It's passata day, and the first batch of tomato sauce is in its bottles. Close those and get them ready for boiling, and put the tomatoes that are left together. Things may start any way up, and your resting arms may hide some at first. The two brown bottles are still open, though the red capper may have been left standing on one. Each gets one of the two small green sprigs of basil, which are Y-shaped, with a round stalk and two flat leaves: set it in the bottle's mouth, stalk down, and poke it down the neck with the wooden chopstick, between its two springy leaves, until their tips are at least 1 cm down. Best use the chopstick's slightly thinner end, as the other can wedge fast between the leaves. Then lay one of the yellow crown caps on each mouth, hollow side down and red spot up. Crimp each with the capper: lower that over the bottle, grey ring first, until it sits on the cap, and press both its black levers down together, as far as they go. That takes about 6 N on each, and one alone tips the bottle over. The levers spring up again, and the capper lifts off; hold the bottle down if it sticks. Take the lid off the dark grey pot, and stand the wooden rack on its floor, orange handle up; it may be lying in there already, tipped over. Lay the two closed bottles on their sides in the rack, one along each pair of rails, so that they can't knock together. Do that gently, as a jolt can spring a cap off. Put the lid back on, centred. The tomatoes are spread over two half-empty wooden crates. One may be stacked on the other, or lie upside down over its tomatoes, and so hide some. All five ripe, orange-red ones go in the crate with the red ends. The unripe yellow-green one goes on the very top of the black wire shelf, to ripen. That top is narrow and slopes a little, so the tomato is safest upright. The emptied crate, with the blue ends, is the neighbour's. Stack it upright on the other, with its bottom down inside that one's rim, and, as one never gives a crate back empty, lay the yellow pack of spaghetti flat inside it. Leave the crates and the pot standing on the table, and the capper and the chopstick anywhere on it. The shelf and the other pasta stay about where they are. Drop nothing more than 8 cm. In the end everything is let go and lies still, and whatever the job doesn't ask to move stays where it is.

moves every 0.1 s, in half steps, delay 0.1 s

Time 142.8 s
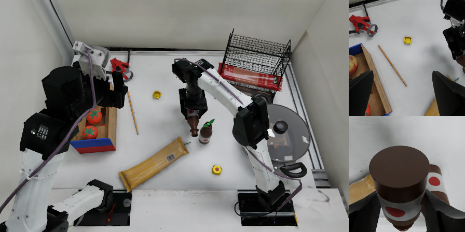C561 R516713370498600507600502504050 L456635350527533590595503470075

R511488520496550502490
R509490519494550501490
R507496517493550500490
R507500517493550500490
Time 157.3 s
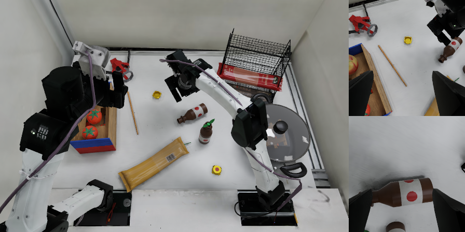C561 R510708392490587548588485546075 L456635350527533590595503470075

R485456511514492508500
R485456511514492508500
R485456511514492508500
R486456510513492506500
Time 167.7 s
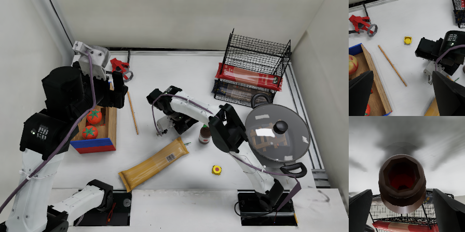C561 R522730375534592520450500586075 L456635350527533590595503470075

R500510503
R500510500
R500510500
R502510501
R500510500
R500510500
R502510501
R502510501
R502510501
R500510500
R502510501
R501508498
R503510500
R503510500
R502508501
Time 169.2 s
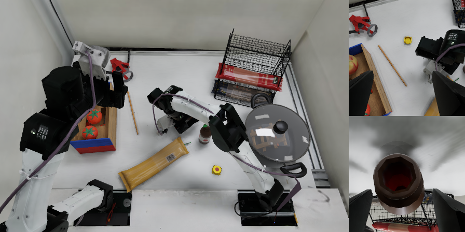C561 R522731376534592521450499586075 L456635350527533590595503470075

R500506500
R500506500
R500506500500500500460
R502506501500500500460
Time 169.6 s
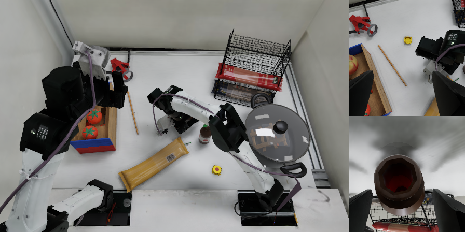C561 R522731376534592521450499586069 L456635350527533590595503470075

R500506500500500500460
R501506498498500499460
R500506500498500499460
R500506500500500500460
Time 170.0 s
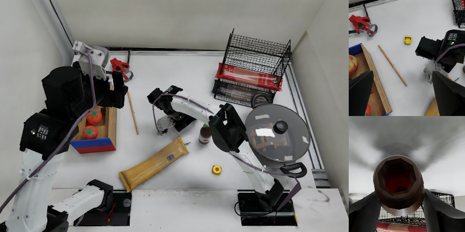C561 R522731376534592521450499586050 L456635350527533590595503470075

R501504498
R501502498
R501496498
R501490498
R501470498
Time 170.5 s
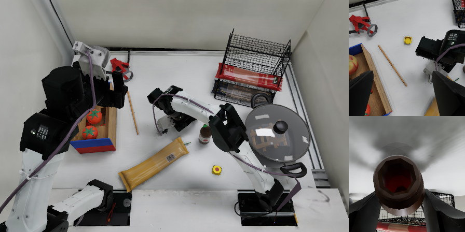C561 R522731376534592521450499586050 L456635350527533590595503470075

R501450498
R501424498
R501404498
R504410498
R509424491
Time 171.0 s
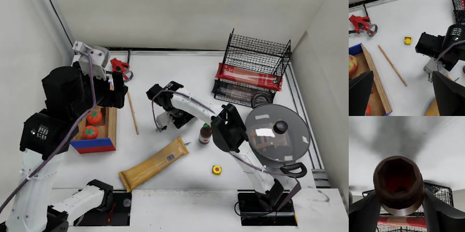C561 R521724377533592522450498586050 L456635350527533590595503470075

R512448489
R511464491
R507474493
R505474496
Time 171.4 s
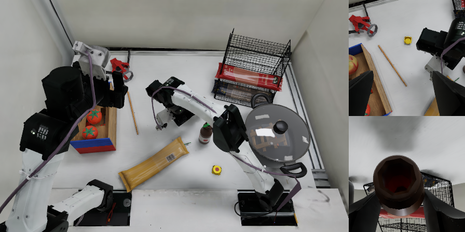C561 R522719376534592521450499586050 L456635350527533590595503470075

R502474497
R501476498
R501476498
R501476498
R501478498
R501478498
R501478498
R501478498
R501478498
R500478500
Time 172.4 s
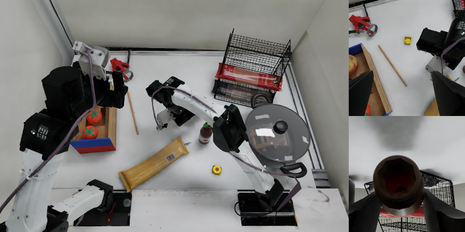C561 R522718375535592520450500586050 L456635350527533590595503470075

R500480500
R500486500
R501492498
R501492498
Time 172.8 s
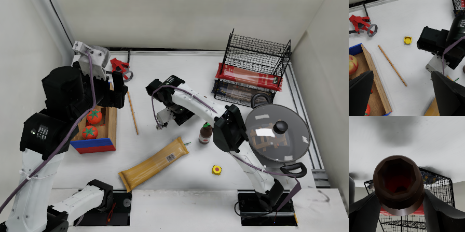C561 R522716376534592520450500586050 L456635350527533590595503470075

R500492500
R500492500
R500492500
R500492500
R500492500
R500492500
R500492500
R499492502498502506490
R500492503498504510490
R495492504497508522490
R494494505495512531490
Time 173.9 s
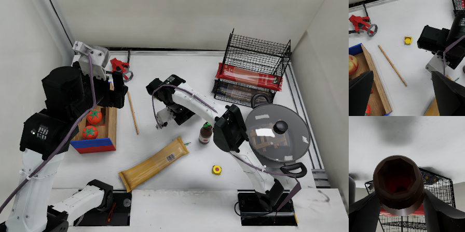C561 R522716375533593519450500587050 L456635350527533590595503470075

R487496505494514540490
R482504505493514544490
R476512503491514545490
R471518504491514548490
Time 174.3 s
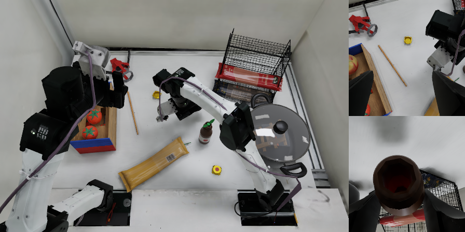C561 R523712376519597515456494590050 L456635350527533590595503470075

R465518508490514549490
R465518508492514550490
R463514508492516553490
R460512509492516553490
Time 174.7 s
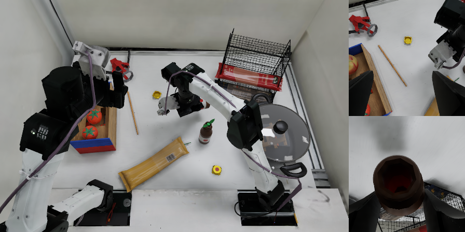C561 R522712376501600509463492593050 L456635350527533590595503470075

R457508509494518554490
R455508512494518554490
R453508511493518556490
R452506513494516557490
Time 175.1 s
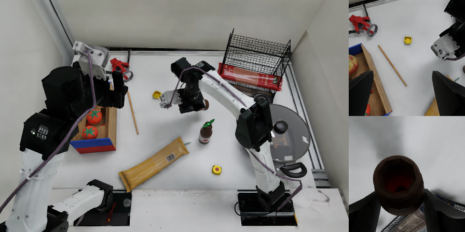C561 R521712376483598506472489596050 L456635350527533590595503470075

R451504514493516559490
R448500515493516559490
R446496518495516560490
R444496517496516561490
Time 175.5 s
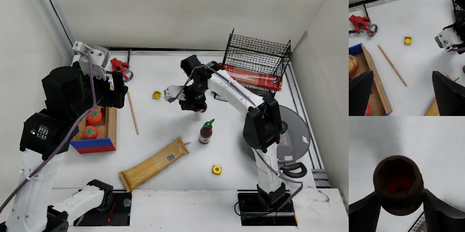C561 R520712377464593504483489598050 L456635350527533590595503470075

R445494515495514563490
R444490517495514563490
R441484522496514565490
R441482522496512565490
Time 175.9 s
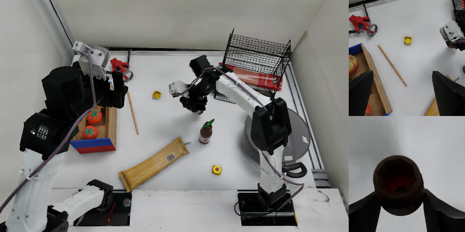C561 R518713377447585505494490599050 L456635350527533590595503470075

R440480519496512565490
R440476519497510567490
R442474520497510567490
R442468520499510568490
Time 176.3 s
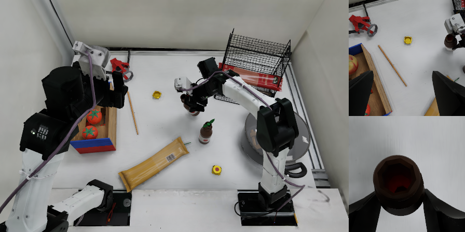C561 R515713378432572508505494600050 L456635350527533590595503470075

R443464521500508566490
R446462521502508567490
R449458520505504559490
R454456517507500553490
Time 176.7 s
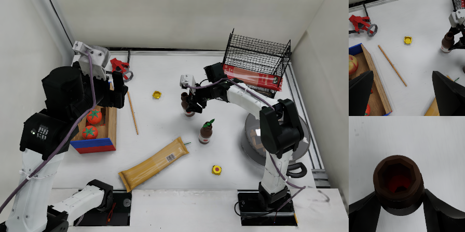C561 R513714379420559512514499599050 L456635350527533590595503470075

R458454515507496542490
R463456511509494533490
R468462507509492526490
R473468503508490523490
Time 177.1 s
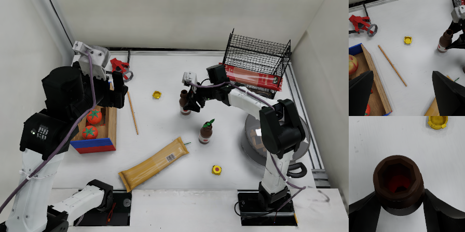C561 R510712381414549516519502598050 L456635350527533590595503470075

R476474500507490522490
R476474500508490520490
R477476501508490520490
R478478500508490520490
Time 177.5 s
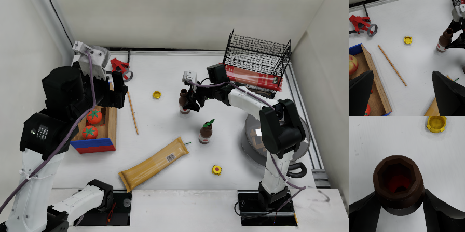C561 R510711381413547516519502598050 L456635350527533590595503470075

R478478500506490519490
R478478500506490519490
R478478500506490519490
R478478500506490519490
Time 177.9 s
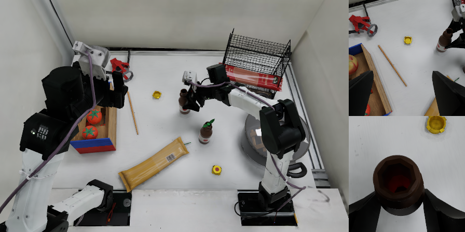C561 R510711382413547516519502598050 L456635350527533590595503470075

R478478500506490519490
R478478500507492517490
R478478500507492517490
R480480501507492517490
R482478502509492516490
R482478502509492516490
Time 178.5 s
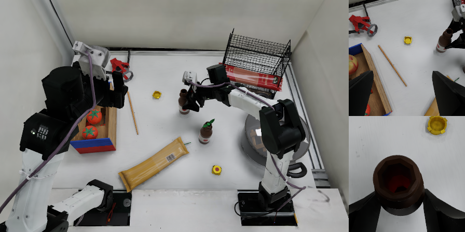C561 R510711381413546516519503598050 L456635350527533590595503470075

R482480502507492515490
R483478500507492515490
R483480500507492515490
R483480500507492515490
R483480500507492515490
R483480500507492515490
R483480503507492515490
R485480504508492513490
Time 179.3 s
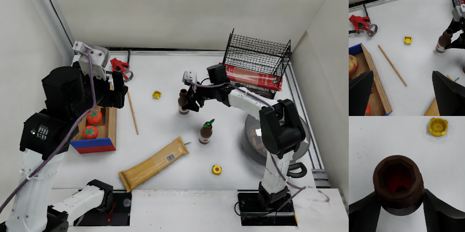C561 R509710381412544515518503598050 L456635350527533590595503470075

R488482506508494510490
R491486506509496509490
R493488507507498507490
R493488507508498506490
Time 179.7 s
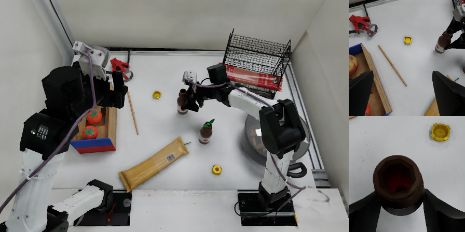C561 R508710380410542513516503599050 L456635350527533590595503470075

R493488507508498506490
R494488508508498506490
R493488507508498506490
R493494507508498506490
R493500507508498506490
R493506507507498505490
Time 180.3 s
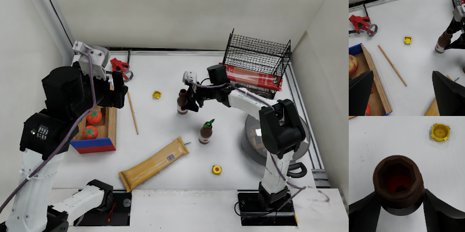C561 R508710380410542513516503599050 L456635350527533590595503470075

R491508509507498505490
R491512509507498505490
R491512509507498505490
R493518507505496503490
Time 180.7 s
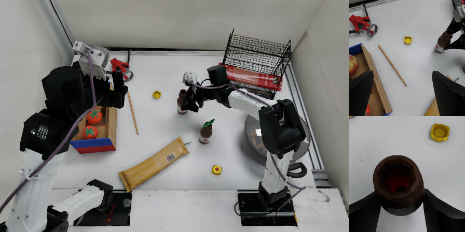C561 R508710381410541514516502599050 L456635350527533590595503470075

R493522507505496503490
R491526509505496503490
R491534506505496503490
R491538506
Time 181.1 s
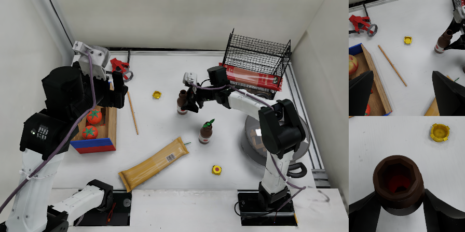C561 R508711380410541514516501599050 L456635350527533590595503470075

R491544506
R491542506
R491544506
R491546506
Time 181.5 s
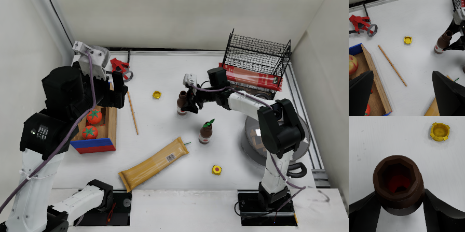C561 R508713380410540515516500599050 L456635350527533590595503470075

R491546506
R491548506
R492548504
R492544504
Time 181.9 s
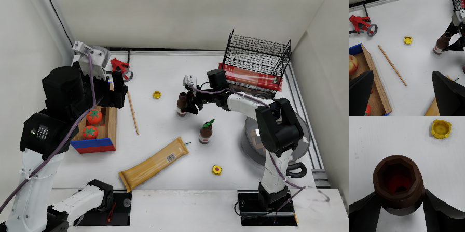C561 R508715381410540515516500599050 L456635350527533590595503470075

R492542504
R492542504
R492540504
R493536503
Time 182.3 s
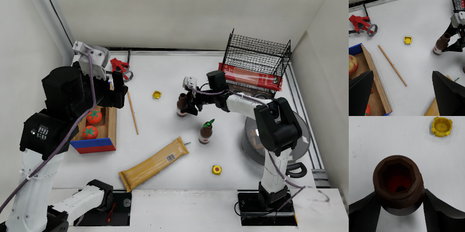C561 R508717381410540515516500599050 L456635350527533590595503470075

R493534503
R493530503
R493530503
R493532503
R493530503
R493532503
R493532503
R493532503
R493532503
R493532503
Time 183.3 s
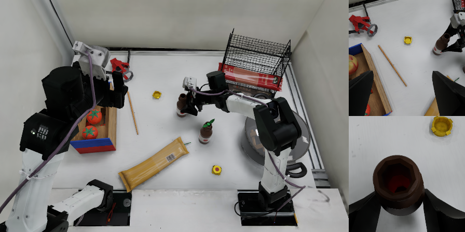C561 R508718381409540515516500599050 L456635350527533590595503470075

R494528501
R500500500500500500490
R500500500500500500490
hold
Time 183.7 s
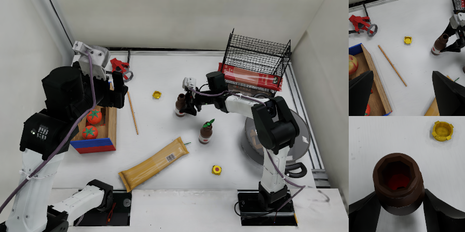C561 R507718381408537513514499599050 L456635350527533590595503470075

hold
R501502498498500499533
R501502498498500499533
R501502498498500499531
